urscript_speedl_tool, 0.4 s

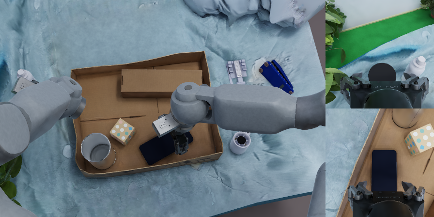R 18 1213 325, -17 98 -4, -50 -5 87, 86. L -421 1104 398, -62 76 21, 32 0 95, 101. Camera 1261, 0 94 33, 100 0 0

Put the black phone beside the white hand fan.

speedl(in_tool([-0.002, 0.003, 0.038, 0.00, 0.00, 0.00]), a=5) # right
rq_move(4) # right
speedl(in_tool([0.000, 0.000, 0.000, 0.00, 0.00, 0.00]), a=5) # left
rq_move(0) # left
